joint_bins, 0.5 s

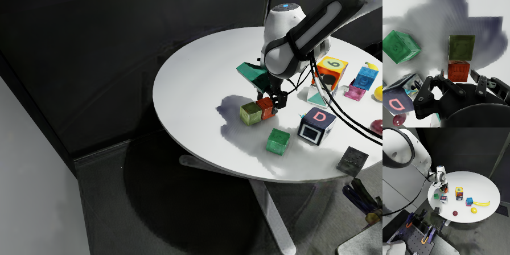R joints 1 61 5 -88 -9 148 103, 669 62 34, -1 0 -100, 100 -2 -1, 83. Camera 149 559 649, 65 -25 -72, -43 -90 -7

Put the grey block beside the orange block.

128 128 128 128 128 128 128 237
